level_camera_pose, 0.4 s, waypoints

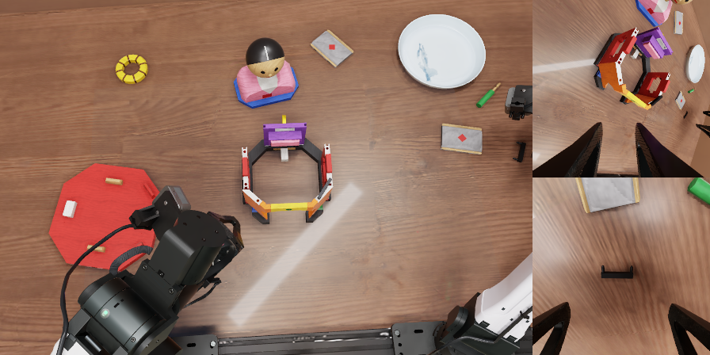R 497 772 349, 1 100 3, 34 -3 94, 84. L -70 658 147, 32 75 58, 64 -62 46, 29. Camera 850, -2 94 33, 100 2 0
R624693337501600503534497594084 L482664287532575558564438546029

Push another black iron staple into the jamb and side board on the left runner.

R625696336500600500535500594084 L482665287531575558564438546030
